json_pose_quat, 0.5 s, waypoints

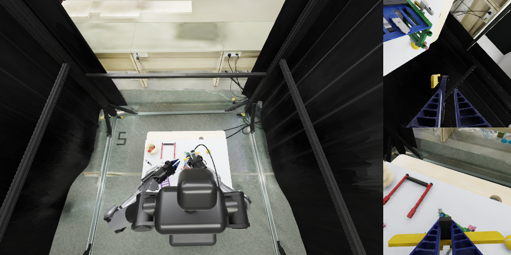R 361 -11 211, 73 37 -57, 45 -89 0, 16. L 310 89 223, 68 -63 -38, 69 35 64, 19. Camera 40 -1 1440, 42 -1 -91, -2 -100 1
{"right": {"position": [0.361, -0.011, 0.211], "rotation": [0.107, -0.863, -0.203, -0.451], "gripper": 0.016}, "left": {"position": [0.310, 0.089, 0.223], "rotation": [0.558, 0.569, 0.604, 0.001], "gripper": 0.019}}

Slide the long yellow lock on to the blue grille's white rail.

{"right": {"position": [0.360, -0.009, 0.209], "rotation": [0.105, -0.865, -0.218, -0.440], "gripper": 0.000}, "left": {"position": [0.310, 0.140, 0.224], "rotation": [0.556, 0.573, 0.602, 0.004]}}
